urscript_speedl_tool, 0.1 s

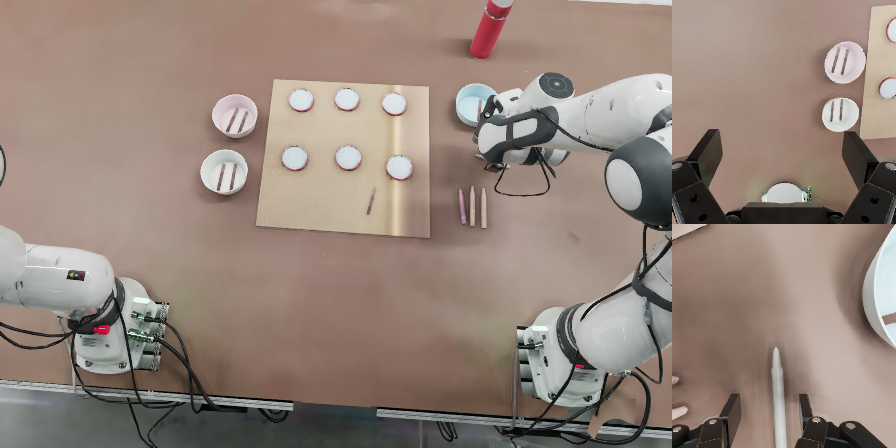R 422 1181 573, -5 100 3, 41 -1 91, 50. L -453 728 722, 3 100 -2, 99 -3 -14, 87. Camera 1206, 1 95 32, 100 -1 0

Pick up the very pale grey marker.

speedl(in_tool([0.000, 0.000, 0.000, 0.00, 0.00, 0.00]), a=5) # right
rq_move(111) # right
speedl(in_tool([0.000, 0.000, 0.000, 0.00, 0.00, 0.00]), a=5) # left
rq_move(0) # left
